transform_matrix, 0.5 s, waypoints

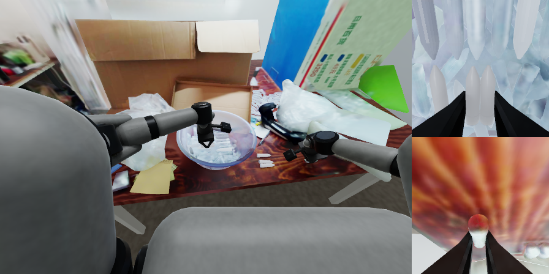R 456 -426 14, 1 -44 -90, 100 4 -1, 14. L 512 57 65, 2 -9 -100, -100 -7 -1, 30. Base. Camera 63 59 572, 70 0 -72, 0 -100 0
right matrix: -0.045 0.999 0.009 0.456 0.899 0.044 -0.435 -0.426 -0.435 -0.011 -0.900 0.014; gripper: 0.014
left matrix: 0.070 -0.997 0.018 0.512 -0.993 -0.071 -0.091 0.057 0.092 -0.011 -0.996 0.065; gripper: 0.030
base: 0.000 0.000 0.000

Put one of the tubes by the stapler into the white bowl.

right matrix: -0.047 0.998 0.030 0.465 0.898 0.056 -0.437 -0.416 -0.438 0.006 -0.899 0.060; gripper: 0.010
left matrix: 0.070 -0.997 0.019 0.509 -0.993 -0.071 -0.092 0.057 0.093 -0.012 -0.996 0.105; gripper: 0.026
